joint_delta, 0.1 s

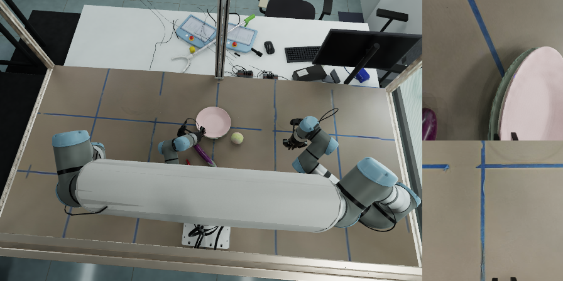R joints 53 -89 124 -94 123 48, 405 -439 209, 0 0 -100, -1 -100 0, 17. L joints -25 -124 -80 -140 -79 -134, 519 66 55, 56 -34 -75, 65 -38 66, 16. Camera -165 -14 1645, 37 2 -93, 7 -100 1

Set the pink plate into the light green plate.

R500500500500500500501 L511543415546507502502
